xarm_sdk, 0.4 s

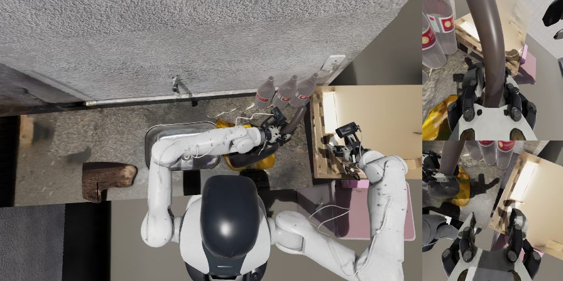R 347 -458 302, 53 27 -80, 40 -92 -5, 74. L 411 -286 226, 23 -90 -38, -82 -39 43, 34. Camera 154 -5 1357, 18 6 -98, 2 -100 -6
right.set_servo_cartesian([347.0, -458.4, 301.9, -176.7, -36.6, 21.5])
right.set_gripper_position(524)
left.set_servo_cartesian([411.1, -286.2, 226.1, 131.3, -55.2, -21.5])
left.set_gripper_position(238)

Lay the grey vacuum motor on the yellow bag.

right.set_servo_cartesian([347.1, -458.3, 302.1, -176.7, -36.6, 21.5])
right.set_gripper_position(532)
left.set_servo_cartesian([416.1, -300.6, 196.1, 136.7, -52.4, -25.0])
left.set_gripper_position(0)
